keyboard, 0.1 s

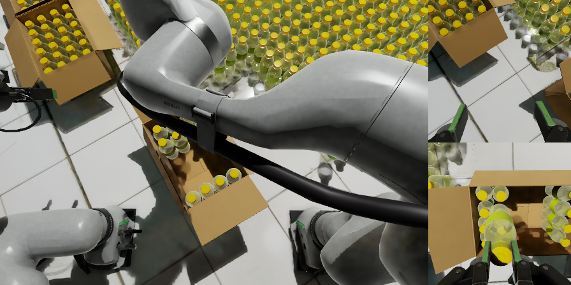R -105 559 300, 1 100 -1, 51 -1 -86, 30. L -488 527 295, 0 88 48, 100 0 0, 91. Camera 929, -4 96 28, 100 4 0

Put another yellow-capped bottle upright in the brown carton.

R> a1 f2 s2 x30
